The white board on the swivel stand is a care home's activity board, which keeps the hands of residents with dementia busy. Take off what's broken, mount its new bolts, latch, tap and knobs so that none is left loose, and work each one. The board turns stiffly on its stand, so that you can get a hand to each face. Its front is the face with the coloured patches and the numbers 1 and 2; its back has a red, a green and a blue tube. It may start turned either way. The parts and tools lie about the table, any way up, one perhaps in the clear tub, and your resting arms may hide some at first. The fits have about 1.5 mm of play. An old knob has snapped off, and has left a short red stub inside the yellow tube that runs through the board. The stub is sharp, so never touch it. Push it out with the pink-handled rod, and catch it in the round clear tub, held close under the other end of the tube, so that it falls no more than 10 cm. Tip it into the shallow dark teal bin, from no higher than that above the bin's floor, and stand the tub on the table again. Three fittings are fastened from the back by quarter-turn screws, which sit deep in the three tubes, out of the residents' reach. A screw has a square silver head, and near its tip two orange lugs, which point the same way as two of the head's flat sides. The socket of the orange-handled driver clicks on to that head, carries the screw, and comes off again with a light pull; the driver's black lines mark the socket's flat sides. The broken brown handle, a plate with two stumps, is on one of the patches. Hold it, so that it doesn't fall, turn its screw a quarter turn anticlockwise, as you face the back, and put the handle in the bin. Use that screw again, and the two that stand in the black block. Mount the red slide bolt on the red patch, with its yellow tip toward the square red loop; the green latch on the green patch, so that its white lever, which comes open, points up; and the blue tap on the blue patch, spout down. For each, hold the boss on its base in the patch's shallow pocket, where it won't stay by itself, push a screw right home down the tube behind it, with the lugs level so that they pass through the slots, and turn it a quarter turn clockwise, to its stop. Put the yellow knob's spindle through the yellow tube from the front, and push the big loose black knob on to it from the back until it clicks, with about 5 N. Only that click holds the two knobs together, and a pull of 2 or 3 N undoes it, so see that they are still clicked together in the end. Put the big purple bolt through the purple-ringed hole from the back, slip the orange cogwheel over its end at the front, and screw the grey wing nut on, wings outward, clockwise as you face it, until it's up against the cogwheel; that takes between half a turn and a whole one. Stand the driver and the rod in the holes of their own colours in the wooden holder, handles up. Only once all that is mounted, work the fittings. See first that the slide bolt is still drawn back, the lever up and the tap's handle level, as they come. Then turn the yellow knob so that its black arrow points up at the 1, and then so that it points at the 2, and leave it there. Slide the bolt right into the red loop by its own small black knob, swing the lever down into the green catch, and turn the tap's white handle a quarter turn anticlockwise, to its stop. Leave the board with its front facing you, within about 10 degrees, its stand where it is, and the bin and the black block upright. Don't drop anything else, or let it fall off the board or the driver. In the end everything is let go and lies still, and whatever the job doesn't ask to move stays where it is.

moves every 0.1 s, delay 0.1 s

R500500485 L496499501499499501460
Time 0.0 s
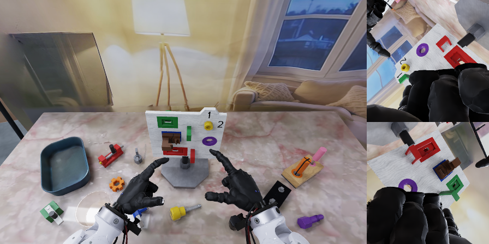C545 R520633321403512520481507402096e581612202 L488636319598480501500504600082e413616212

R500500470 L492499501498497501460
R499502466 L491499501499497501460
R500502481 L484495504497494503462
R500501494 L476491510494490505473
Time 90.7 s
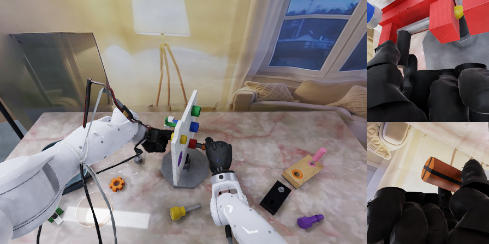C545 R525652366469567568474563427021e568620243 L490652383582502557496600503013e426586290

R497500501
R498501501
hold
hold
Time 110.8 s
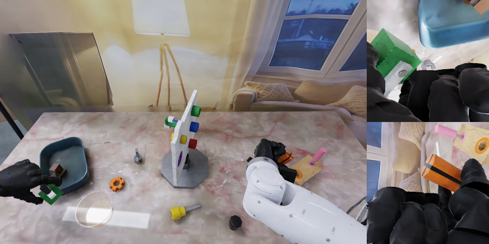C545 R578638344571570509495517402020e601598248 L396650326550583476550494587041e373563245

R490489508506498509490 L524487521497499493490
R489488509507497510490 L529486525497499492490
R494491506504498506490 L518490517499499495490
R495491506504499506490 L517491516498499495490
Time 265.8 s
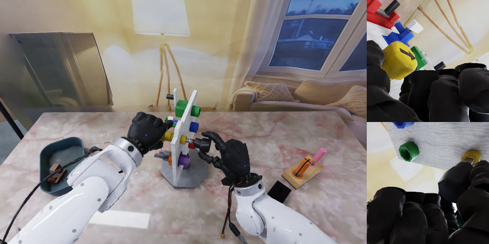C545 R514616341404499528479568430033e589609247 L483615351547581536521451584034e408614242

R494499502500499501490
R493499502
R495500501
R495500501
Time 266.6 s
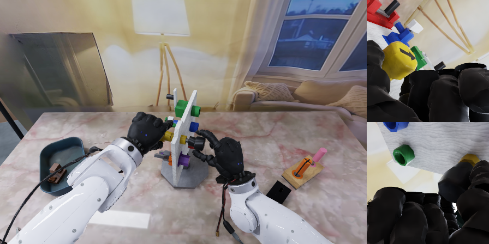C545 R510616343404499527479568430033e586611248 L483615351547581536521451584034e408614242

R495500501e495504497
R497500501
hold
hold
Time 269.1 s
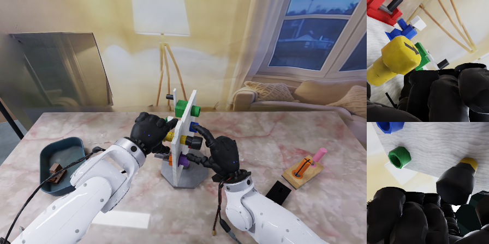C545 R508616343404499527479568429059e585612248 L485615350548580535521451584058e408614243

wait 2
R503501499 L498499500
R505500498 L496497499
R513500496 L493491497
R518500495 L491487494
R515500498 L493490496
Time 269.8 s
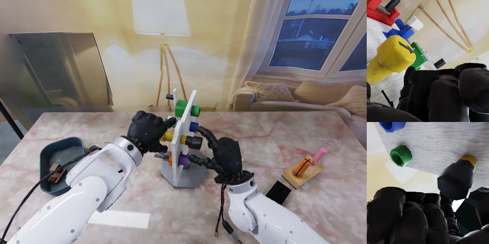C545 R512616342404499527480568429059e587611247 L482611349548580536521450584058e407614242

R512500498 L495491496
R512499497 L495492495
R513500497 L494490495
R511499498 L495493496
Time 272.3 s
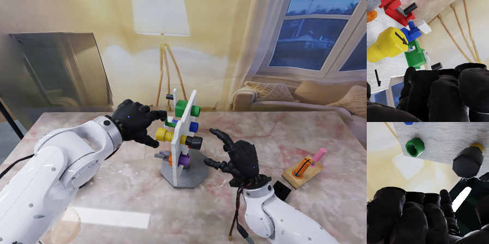C545 R521616340404499527479568429059e591609242 L479607347563578504520479596058e406611249

L498499507486502492500
L498500507486502492500
L498500507485502492500
L497500507485502492500
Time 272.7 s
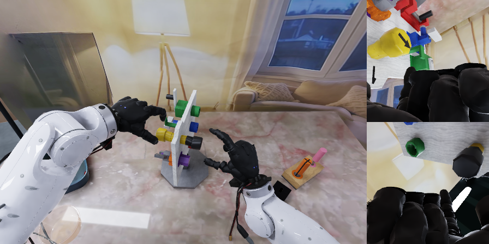C545 R521616340404499527479568429059e591609242 L479607349570570487522495597058e408610254

L498499507485502491500
L498499507485501491500
L498500507485502492500
L498500506487502493500
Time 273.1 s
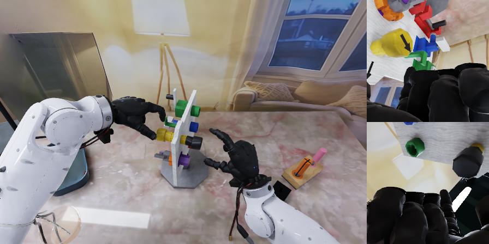C545 R521616340404499527479568429059e591609242 L478608350577556469526516595058e411609261

L499499506488501494500
L499499504492501495500
L499499504495501496500
L499500502497500498500
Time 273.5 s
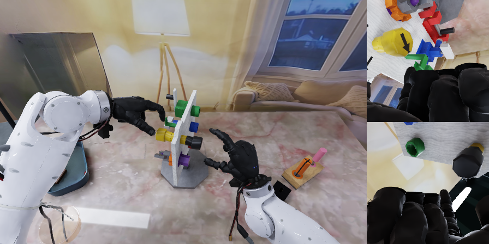C545 R521616340404499527479568429059e591609242 L478608352580548463529524593058e412607264

L500499501
hold
hold
hold
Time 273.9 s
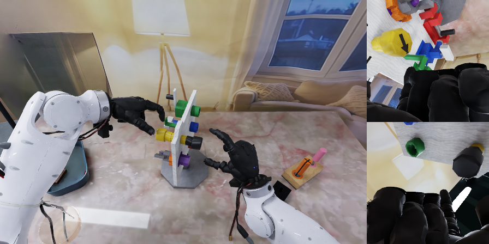C545 R521616340404499527479568429060e591609242 L478608352580547463529525593059e413607265

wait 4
L502503500
L504506499499499501500
L506510498
L507512497498500501500
L506511497
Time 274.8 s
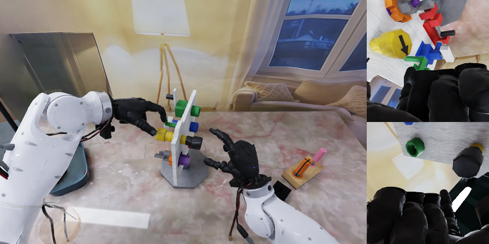C545 R521616340404499527479568429060e591609242 L479610352580547463527526593059e414608264

L505510498498499500500
L504509498
L504509498
L504508498
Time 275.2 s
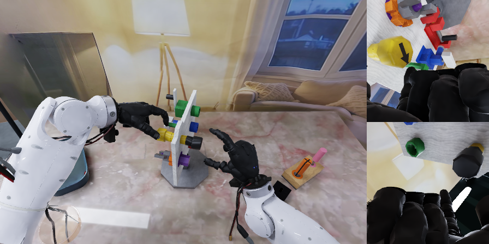C545 R521616340404499527479568429060e591609242 L481613351580547463526527592059e414609264

L504508498
L503507498
L502505498
L501503499
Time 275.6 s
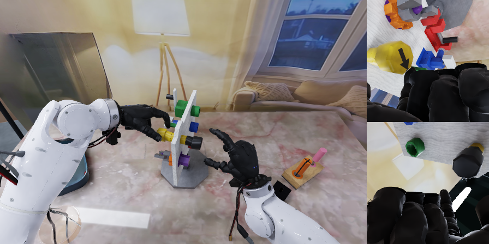C545 R521616340404499527479568429060e591609242 L482615351580547463526528592059e415609263

L501502499
L501502499
hold
hold
hold
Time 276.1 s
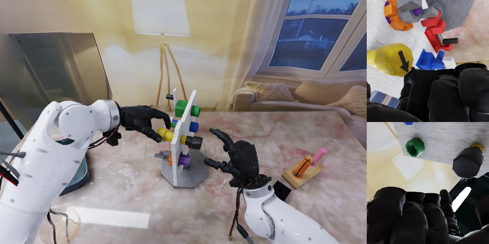C545 R521616340404499527479568429060e591609242 L482615351580547463526528592059e415609263

L500500500500500500460
L500500500500500500460
L500500500500500500463
L500500500500500501469
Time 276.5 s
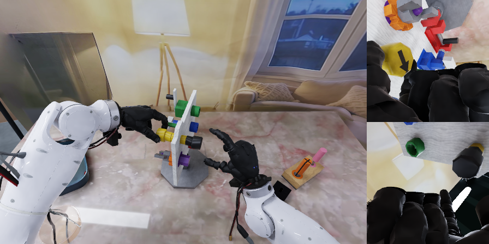C545 R521616340404499527479568429060e591609242 L482615351580547463526528592034e415609263

L500500500500500501469
L500500500500500500469
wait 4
L500500500502500500490
L501501499504500499490
L503502499509500497490
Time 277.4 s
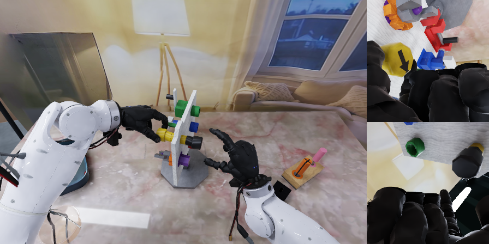C545 R521616340404499527479568429060e591609242 L482615351580547464527525593034e415610261

L503502499512500496490
L502502499515500496490
L500501499518500495490
L499502499518499494490
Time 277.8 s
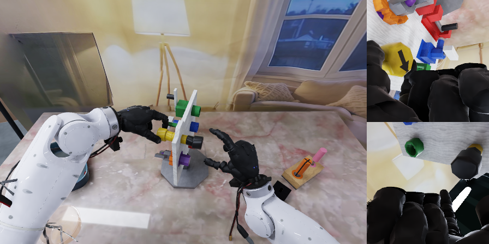C545 R521616340404499527479568429060e591609242 L483615351583550475528502596034e414613254

L499502499518499494490
L499501500518499495490
L499500500518499495490
L498500500518500494490
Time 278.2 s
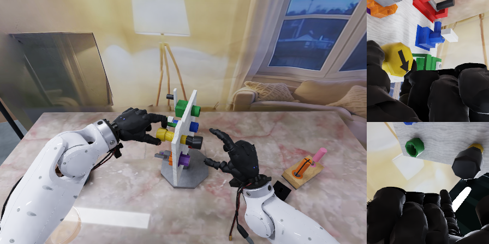C545 R521616340404499527479568429060e591609242 L482615351587549489526474593034e414616246

L498501501518500494490
L499500501518499494490
L499500501517499494490
L499500502518499494490
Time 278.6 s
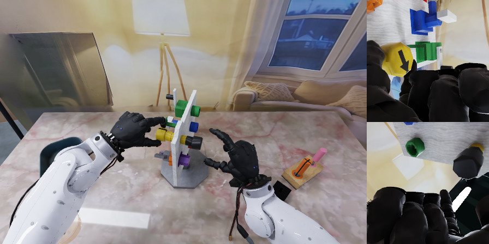C545 R521616340404499527479568429060e591609242 L482615351590543501524449582034e416618242

L499500502518499494490
L499500502516499494490
L499500503514499495490
L499499503510500497490
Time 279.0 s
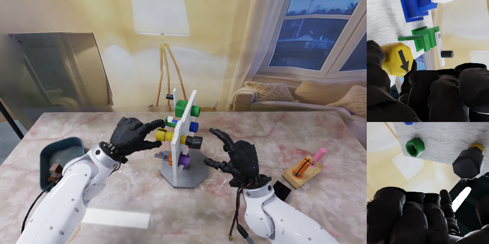C545 R521616340404499527479568429060e591609242 L482615351594534511518428567034e417618242

L499499503506500498490
L499499503503499499490
L499499502
L498498502
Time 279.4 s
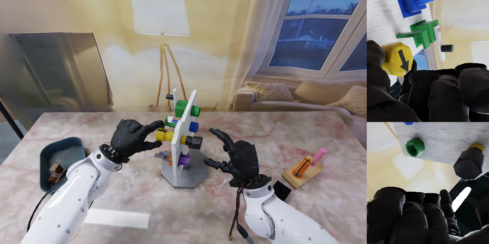C545 R521616340404499527479568429060e591609242 L482615351594532511518425564034e418618244

L497498502
L500500500500500500490
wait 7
L500500500502500500490
L499499500504500499490
L500499501507500498490
L502500501510500497490
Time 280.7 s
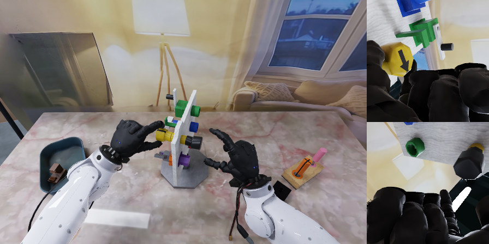C545 R521616340404499527479568429060e591609242 L482615351595529514516420558034e419618245

L504501501513500496490
L503501502515500496490
L502500502515500496490
L501500502515500496490
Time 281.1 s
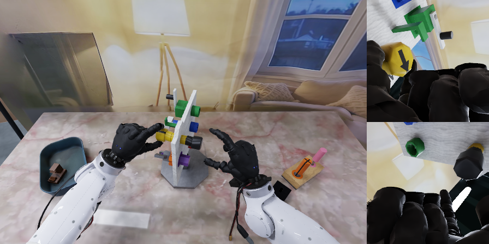C545 R521616340404499527479568429060e591609242 L482615351596521519511410543034e421618250

L500500502514500496490
L499500502512500497490
L499500502508499498490
L499500502505499499490
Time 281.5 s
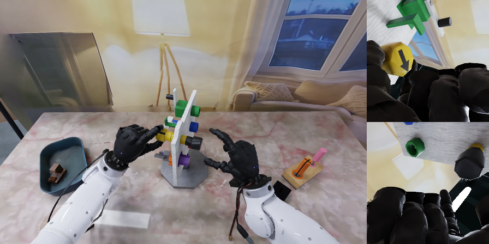C545 R521616340404499527479568429060e591609242 L482615351597512522506404527034e425616256

hold
hold
hold
L499499501
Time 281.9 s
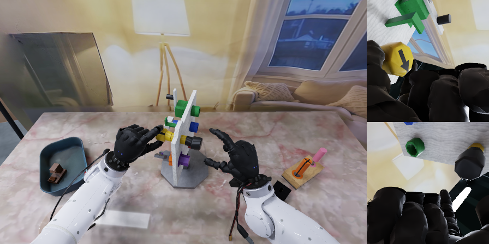C545 R521616340404499527479568429060e591609242 L482615351597512522506403525034e425616258

L500500500
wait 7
L500500500500500500530
L500500500500500500530
L500500500500500500523
hold
hold
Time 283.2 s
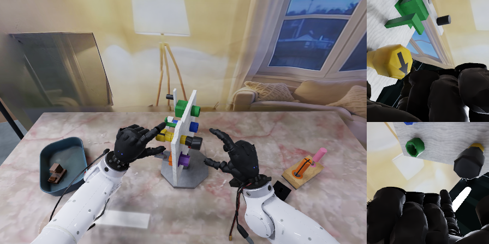C545 R521616340404499527479568429060e591609242 L482615351597512522506404526058e425616257

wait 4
L498500500
L496499499
L488498497
L480498496
L476499495497500499500
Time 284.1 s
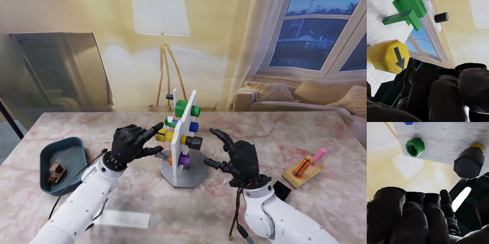C545 R521616340404499527479568429060e591609242 L478614350597512522506403525058e423616256

L478499495495500499500
L486500496496500500500
L490500497492501498500
L491500497488501496500
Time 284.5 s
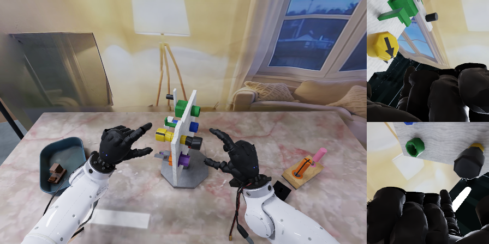C545 R521616340404499527479568429060e591609242 L472613349597511520504406533058e419617251

L494501497484501496500
L499502497482501496500
L501501497482501495500
L501501497482501495500
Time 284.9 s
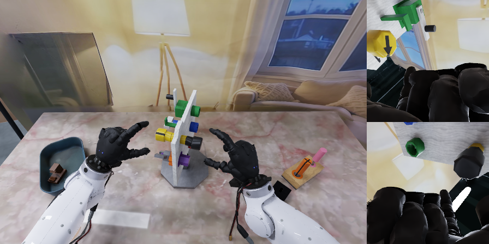C545 R521616340404499527479568429060e591609242 L471614349598509517498417556058e418618244

L501501497482501495500
L502500497483502495500
L502500497483502495500
L501500498482501495500
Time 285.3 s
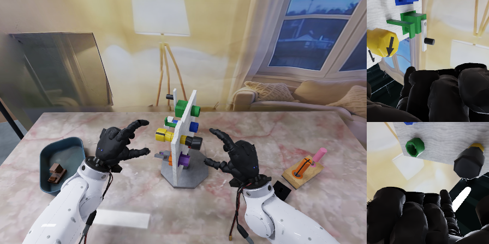C545 R521616340404499527479568429060e591609242 L471614349599506513494435575058e418620236

L501500497482501495500
L501500498482501495500
L502500498482501495500
L502500498483501495500
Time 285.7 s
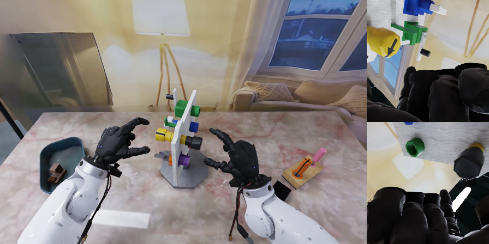C545 R521616340404499527479568429060e591609242 L472615348599501510491461592058e417620231

L502500498483501495500
L501500498482502495500
L501500498482502495500
L501500499482501495500
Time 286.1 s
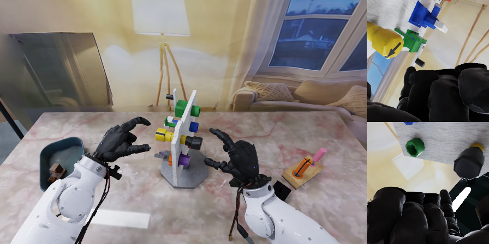C545 R521616340404499527479568429060e591609242 L472615348599495509491487599058e417620229

L501500499482501495500
L501500498483502495500
L501499499483502496500
L501499500482501496500
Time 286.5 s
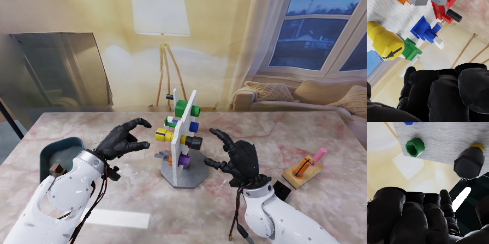C545 R521616340404499527479568429060e591609242 L473617347599491509492512599058e416619229

L501497500483501495500
L501497500483501495500
L501498501483501495500
L501497501483502495500
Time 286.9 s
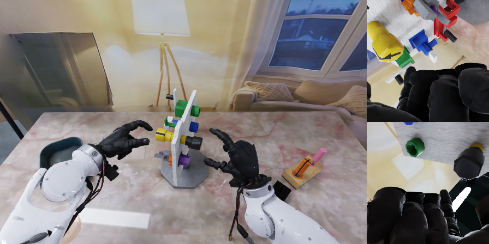C545 R521616340404499527479568429060e591609242 L473617347598486511495538592058e416619232

L500498500483502495500
L500498501483501495500
L500499501482501495500
L500498501482501495500
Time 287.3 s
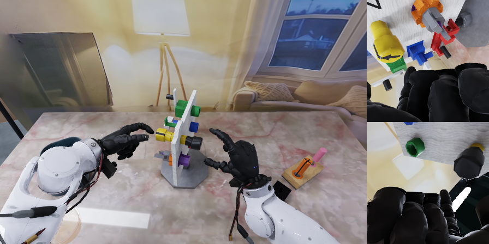C545 R521616340404499527479568429060e591609242 L474617347598482513501561579058e415619237

L500498502483501495500
L500499502483501495500
L500500501482501495500
L501500501482502495500
